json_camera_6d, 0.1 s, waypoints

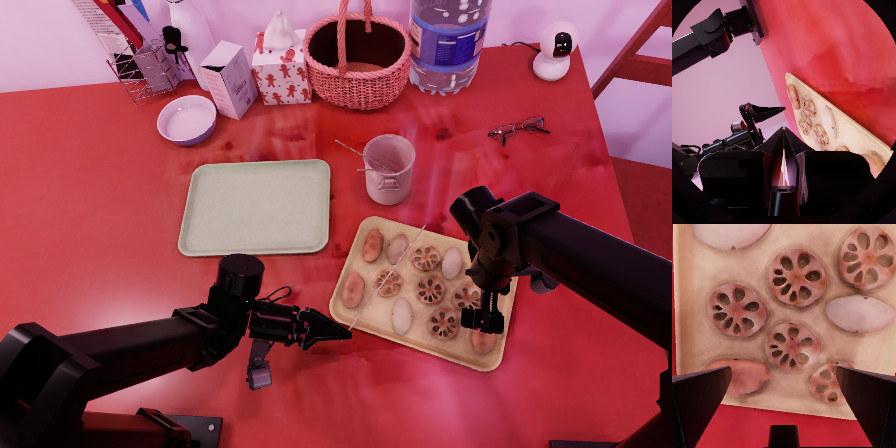R 232 116 740, 6 49 87, 22 -86 47, 87. L 13 169 687, 97 21 14, -17 15 97, 1. Camera 778, -9 -49 -87
{"right": {"position": [0.232, 0.116, 0.740], "rotation": [-0.973, -0.165, 0.163, 0.223, -0.856, 0.466], "gripper": 0.087}, "left": {"position": [0.013, 0.169, 0.687], "rotation": [-0.181, 0.966, -0.184, -0.172, 0.154, 0.973], "gripper": 0.001}}

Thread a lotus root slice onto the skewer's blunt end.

{"right": {"position": [0.236, 0.118, 0.736], "rotation": [-0.973, -0.154, 0.170, 0.217, -0.857, 0.467], "gripper": 0.088}, "left": {"position": [0.013, 0.171, 0.687], "rotation": [-0.180, 0.964, -0.197, -0.168, 0.167, 0.972], "gripper": 0.000}}
